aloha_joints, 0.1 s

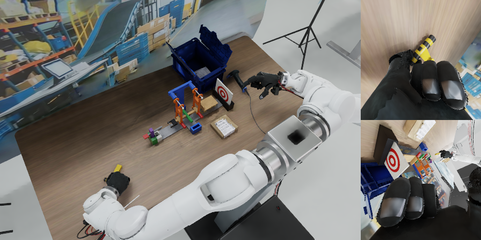R joints -121 -34 101 -95 -8 -55 4, 307 -267 216, -23 93 -29, -96 -27 -8, 73, tips -44 -97 194, -37 -194 194, -19 -128 102, 4 -122 105, 16 -120 95. L joints 68 -19 -24 -57 94 -6 56, 372 471 12, 25 9 -96, 62 -78 9, 15, tips -13 120 192, -16 151 194, -21 118 118, -1 114 120, 10 115 110. Camera -109 453 1187, 43 -31 -85, -58 -81 0
[1.191, -0.337, -0.425, -1.003, 1.637, -0.104, 0.981, 0.16, -0.013, 0.120, 0.192, -0.016, 0.151, 0.194, -0.021, 0.118, 0.118, -0.001, 0.114, 0.120, 0.010, 0.115, 0.110, -2.112, -0.592, 1.756, -1.664, -0.139, -0.965, 0.072, 0.78, -0.044, -0.097, 0.194, -0.037, -0.194, 0.194, -0.019, -0.128, 0.102, 0.004, -0.122, 0.105, 0.016, -0.120, 0.095]

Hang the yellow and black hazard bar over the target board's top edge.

[1.191, -0.224, -0.441, -1.144, 1.597, -0.138, 0.943, 0.00, -0.014, 0.119, 0.192, -0.016, 0.151, 0.194, -0.021, 0.118, 0.118, -0.001, 0.114, 0.120, 0.010, 0.115, 0.110, -2.112, -0.592, 1.756, -1.664, -0.139, -0.965, 0.072, 0.77, -0.045, -0.097, 0.194, -0.037, -0.194, 0.194, -0.019, -0.128, 0.102, 0.004, -0.122, 0.105, 0.016, -0.120, 0.095]
